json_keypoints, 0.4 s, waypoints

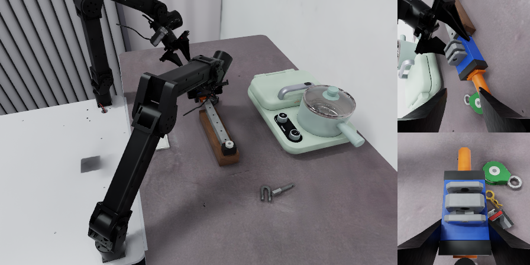R 360 166 72, -4 66 -75, 100 2 -3, 52. L 334 288 131, 37 -73 -57, -57 31 -76, 41. Camera 136 -619 687, 19 68 -71, 96 -27 -1
{"right": {"points": [364.1, 86.7, 162.4, 323.8, 165.0, 73.3, 395.5, 166.6, 71.2]}, "left": {"points": [289.2, 375.3, 199.9, 316.5, 297.1, 107.9, 351.2, 278.6, 153.9]}}

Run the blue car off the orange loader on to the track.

{"right": {"points": [367.4, 86.2, 162.6, 337.4, 164.4, 71.5, 397.4, 164.6, 71.7]}, "left": {"points": [341.0, 378.7, 193.2, 327.7, 298.5, 99.9, 385.4, 292.8, 116.0]}}
